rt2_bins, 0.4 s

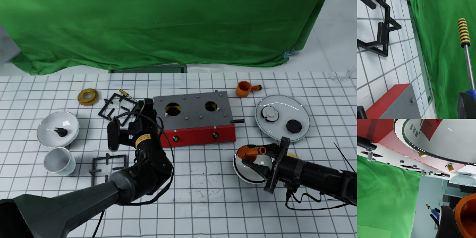R 303 -169 100, 46 80 -40, -89 43 -17, 36. L 418 120 152, 92 22 -33, 38 -21 90, 14. Camera 89 18 676, 49 1 -87, 1 -100 0

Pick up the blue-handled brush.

0 134 146 131 44 81 177 255 128 128 128 128 128 128 255
